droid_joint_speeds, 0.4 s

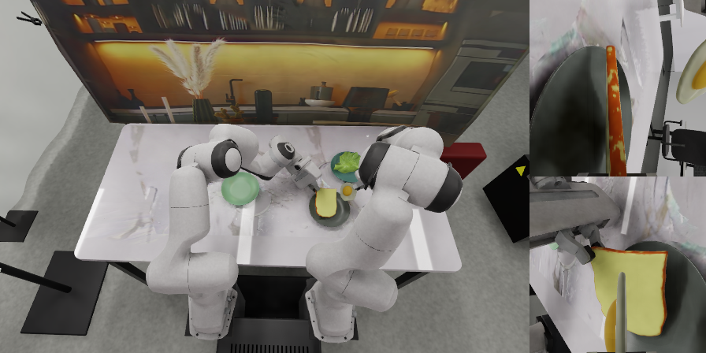R joints -29 20 -3 -127 35 102 -23, 401 -350 145, -19 76 -62, 15 -60 -78, 4. L joints 3 56 -37 -100 -35 116 89, 429 -192 77, -66 -64 -40, -28 -28 92, 8. Camera -199 -8 1183, 53 3 -85, 2 -100 -2

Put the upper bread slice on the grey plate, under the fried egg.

[0.00, 0.00, 0.00, 0.00, 0.00, 0.00, 0.00, 0.99, 0.00, 0.01, 0.00, 0.00, 0.00, 0.00, 0.00, 0.89]
